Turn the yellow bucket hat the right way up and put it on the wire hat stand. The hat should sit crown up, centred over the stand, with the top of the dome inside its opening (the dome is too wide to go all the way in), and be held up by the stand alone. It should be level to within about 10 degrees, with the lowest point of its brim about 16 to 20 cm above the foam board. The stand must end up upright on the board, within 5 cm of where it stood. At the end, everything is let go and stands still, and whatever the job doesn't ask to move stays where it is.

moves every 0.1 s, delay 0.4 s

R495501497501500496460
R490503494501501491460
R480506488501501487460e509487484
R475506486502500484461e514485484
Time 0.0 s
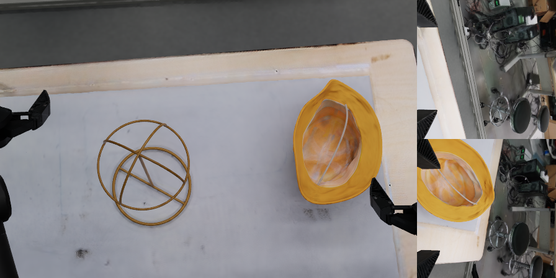C575 R585761312477560577595498530108e582709178 L415764352517561577598499479108e435718225

R468509481501498483477
R465510481501499484487
R463511480501500485500e506495496
R462512480501500485500e507498502
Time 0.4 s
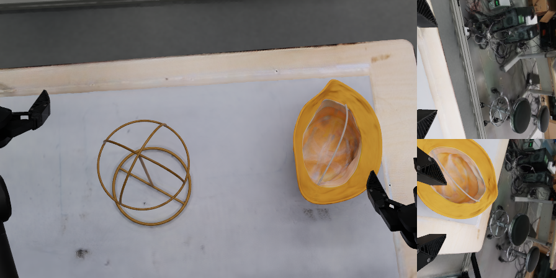C575 R581761309492560579594478527064e582706175 L415764352517561577598499479108e435718225

R473509487500498490500
R472510489500499491500
R474509488502501485500
R472510489500500492500e499507510
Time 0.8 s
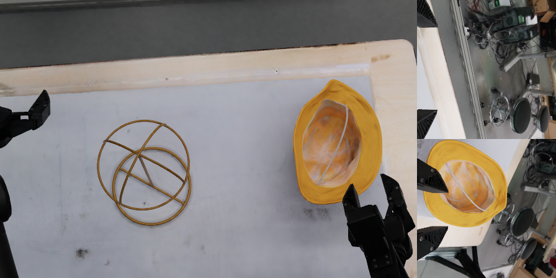C575 R572764303506559581587458524051e584704172 L415764352517561577598499479108e435718225

R473511490500500491500e499509514
R476509492503500485500
R474510492501499492500
R479510494500499492500
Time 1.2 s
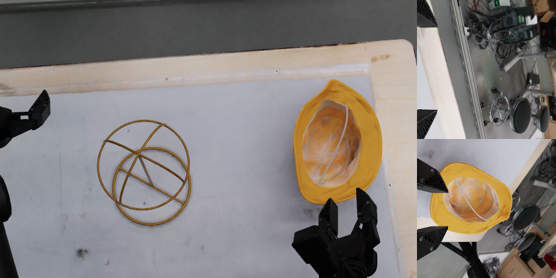C575 R560769297517557581579443524051e581706174 L415764352517561577598499479108e435718225

R484508496502501488500e488512517
R479511495501500490500e489512518
R483509500501499490500
R488507500501500490500
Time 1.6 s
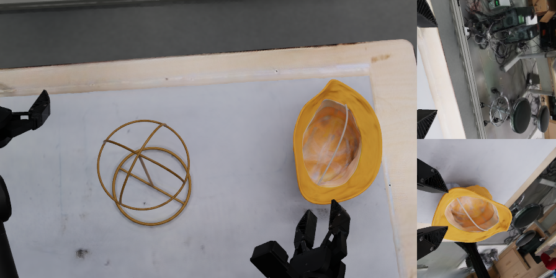C575 R555771294527550582567429521051e578710178 L415764352517561577598499479108e435718225

R489507499501500492500
R490505500501500494500e494507515
R493504500501500496500e500506515
R494502504501500495500
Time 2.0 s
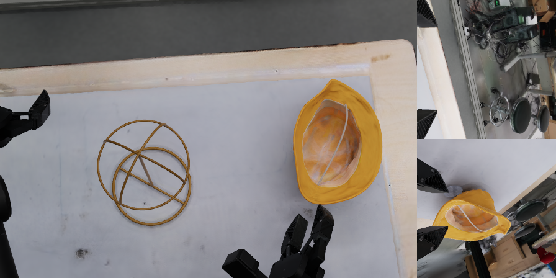C575 R549775293535544583556419520051e573713184 L415764352517561577598499479108e435718225

R495504502501500494500
R493505502501500494500
R495504501500500495500e498505514
R497502501e502504512
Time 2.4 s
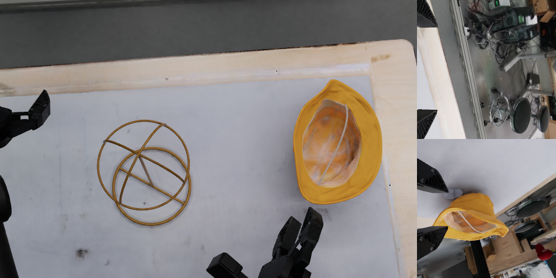C575 R547777292539540583549415518051e570716188 L415764352517561577598499479108e435718225

R498498504
hold
hold
hold
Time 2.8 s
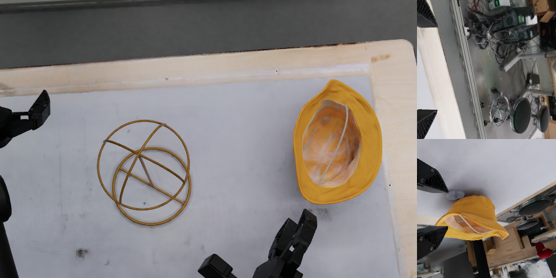C575 R545779292542538583544412518051e567717191 L415764352517561577598499479108e435718225

hold
R505504511
R509506519501500500500
R511504519
R509504515e510503516
R508505513e511503517
R507502515
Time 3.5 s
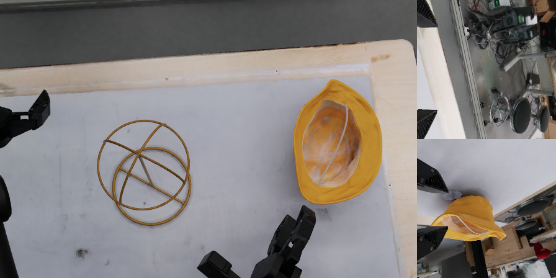C575 R546780296541537583544412518051e569718195 L415764352517561577598499479108e435718225

R504503511
R503503507
R504502507
R504502507e508501511
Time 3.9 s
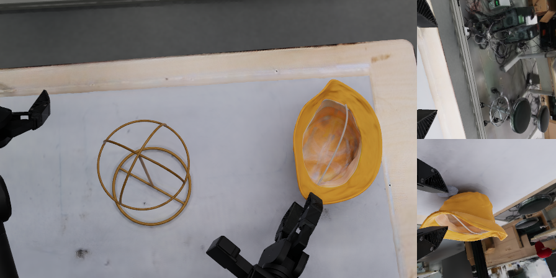C575 R549782301542537583544412517051e571719200 L415764352517561577598499479108e435718225

R505503508e509501512
R504501509
R501501505
hold
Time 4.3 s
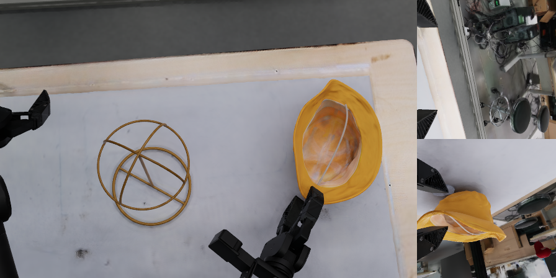C575 R550784303542538583544412517051e572719203 L415764352517561577598499479108e435718225

hold
hold
hold
R500500500500500501460
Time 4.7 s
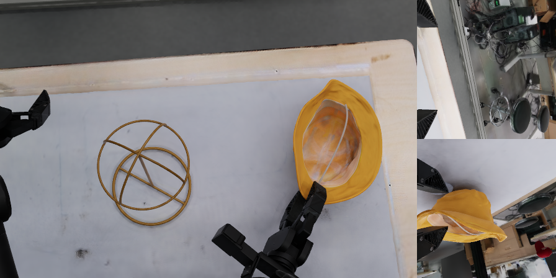C575 R551784306542537583544412517051e573720205 L415764352517561577598499479108e435718225

R500500500500500500460
R501499500500500500460
R501500500500500500477
R500499500500500500490
hold
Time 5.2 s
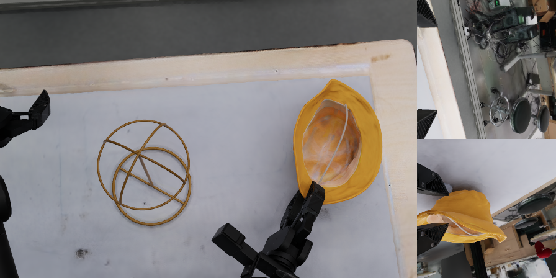C575 R551784306541537583544412517033e573720205 L415764352517561577598499479108e435718225

hold
hold
R500493500
R500486500500500501496
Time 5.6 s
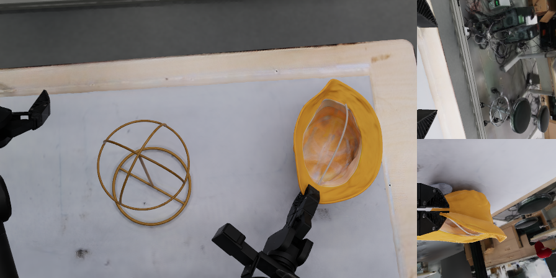C575 R551784306541537583544412517006e574720205 L415764352517561577598499479108e435718225

R498474500502499506496
R497467499502499509496
R496465498502500511496
R495466499502500512496
R497481499501500507496
R501494499
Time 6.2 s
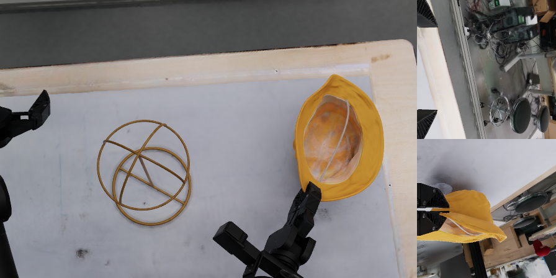C575 R550775306538539584550415517006e577719203 L415764352517561577598499479108e435718225

hold
hold
hold
hold
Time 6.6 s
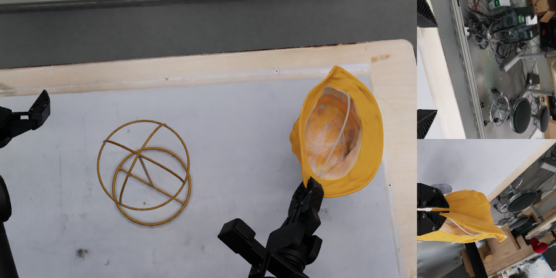C575 R549766305534541585558420515006e581717200 L415764352517561577598499479108e435718225

R499493500501500505496
R498486501502500511496
R497481501503500516496
R497481500503500518496
R497480500503500519496
R496479500503500519496
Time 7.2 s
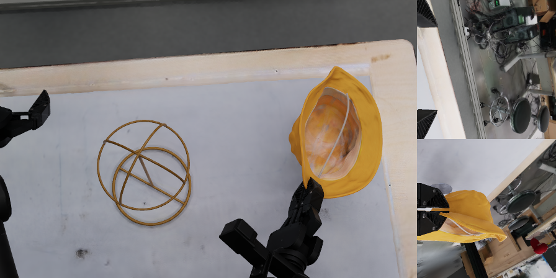C575 R548765305532542585562423515006e582716199 L415764352517561577598499479108e435718225

R495478500502500519496
R494478500502500520496
R494476500502500520496
R494477500502499519496
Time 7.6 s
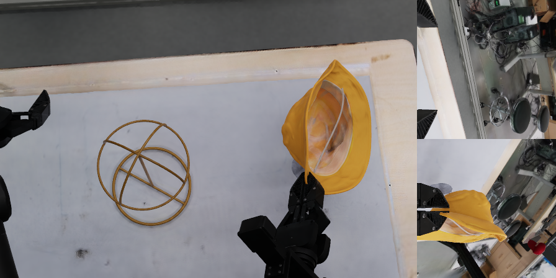C575 R545756306518545587582444512006e588712192 L415764352517561577598499479108e435718225

R493476501502499519496
R492477500501499519496
R491477500501499519496
R490476501501499519496
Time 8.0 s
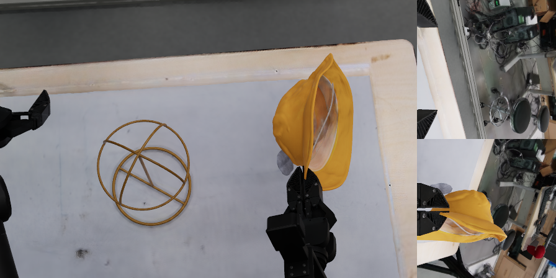C575 R542748306505546588594467512006e591709186 L415764352517561577598499479108e435718225

R490477501501499519496
R490476501501499520496
R489478501500499520496
R489477501500499519496
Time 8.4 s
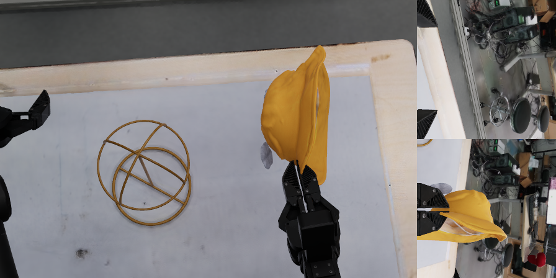C575 R537739306490544589599494514006e591706180 L415764352517561577598499479108e435718225

R488477501500499519496e502497497
R488478501500499519496e505497499
R487481501500498519496
R485481500500497519496
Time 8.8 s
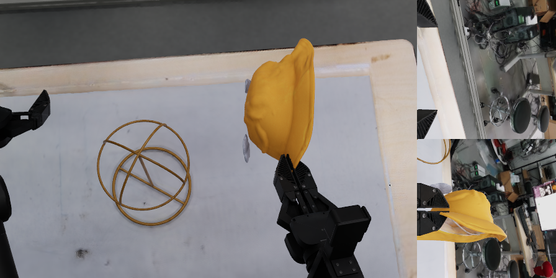C575 R530728306473538589595526517006e589704175 L415764352517561577598499479108e435718225

R486483500499498519496
R486484500499498519496e504500503
R485486500499498520496e508500505
R482488498499496519496
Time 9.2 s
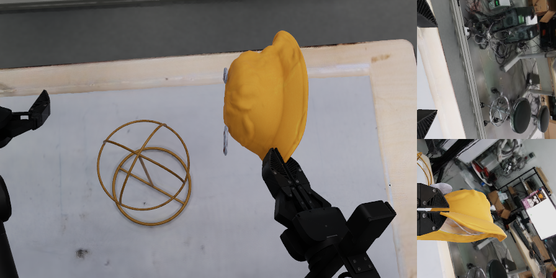C575 R524719306461529587583551521006e589703174 L415764352517561577598499479108e435718225

R481489498498496519496
R482490498498496519496
R482492498498496519496e499504505
R482495497497497519496e501504506
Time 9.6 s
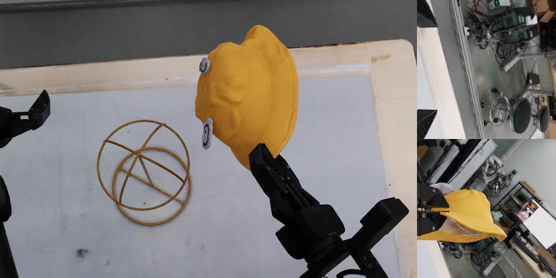C575 R519714306452519586567571522006e589703174 L415764352517561577598499479108e435718225

R480499496497496519496
R479502495497495520496
R480507495497496519496
R480510495497496519496e498506509
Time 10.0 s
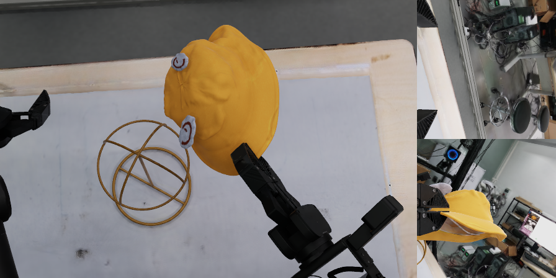C575 R511709305443505582541588523006e587705175 L415764352517561577598499479108e435718225

R479515494496495519496e501507512
R478519492496494518496
R480521493496495518496
R481522493496495519496
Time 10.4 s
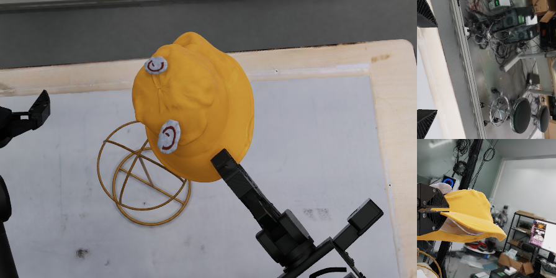C575 R503711303439491579512597521006e584707177 L415764352517561577598499479108e435718225

R482523494496494518496e498510520
R484522495496495516496e502510522
R489515496497496510496
R490512496498497508496
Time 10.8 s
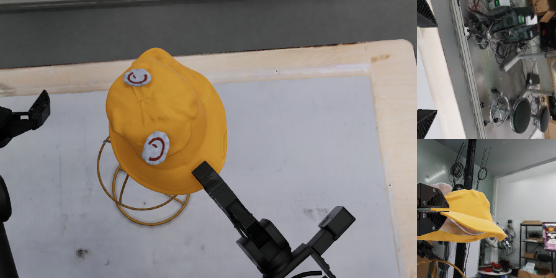C575 R495718299437478574484597516006e583710181 L415764352517561577598499479108e435718225

R492510497498497508496
R492511498498497508496e501505515
R494508499499498507496e504505516
R495505498499498503496
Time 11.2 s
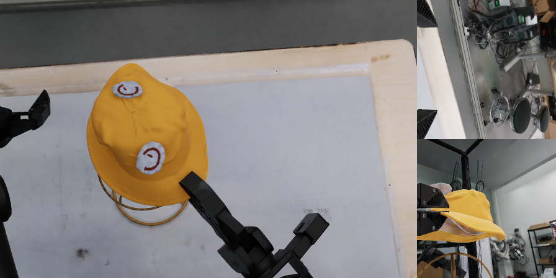C575 R491725297438470572467594511006e582713187 L415764352517561577598499479108e435718225

R495504498499498502496
R496505498500499503496
R496507499499499503496
R495507499499498504496e502503511
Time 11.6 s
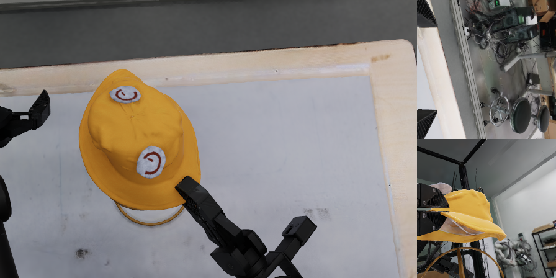C575 R490728297439466571458591508006e582714191 L415764352517561577598499479108e435718225

R496504499500499503496e505502512
R496502499
R497499499
hold
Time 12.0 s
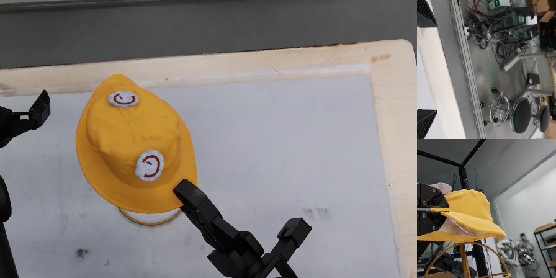C575 R489730296439464571455589506006e582715193 L415764352517561577598499479108e435718225

hold
hold
hold
hold
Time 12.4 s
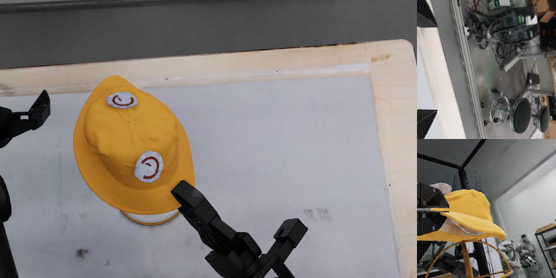C575 R488731296439463571453588506006e583716196 L415764352517561577598499479108e435718225

hold
R501513499
R501524499499501501496
R500521499
R498516499
R500516500
R499517500e500503511
R499511500e502502510
R498509499
